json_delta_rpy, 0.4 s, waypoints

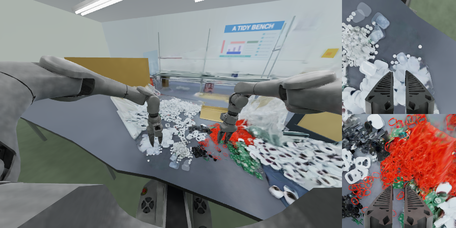R 305 -362 19, 0 0 -100, 1 -100 0, 41. L 265 131 24, 0 0 -100, -37 93 0, 43. Base. Camera -239 28 561, 87 0 -50, 1 -100 1

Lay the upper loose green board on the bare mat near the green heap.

{"right": {"position": {"x": 4.0, "y": 3.9, "z": 2.8}, "rotation": {"roll": 0.6, "pitch": 0.2, "yaw": -0.7}, "grip": 0.36}, "left": {"position": {"x": 0.1, "y": 2.0, "z": 0.6}, "rotation": {"roll": 0.0, "pitch": -0.1, "yaw": 0.2}, "grip": 0.37}}
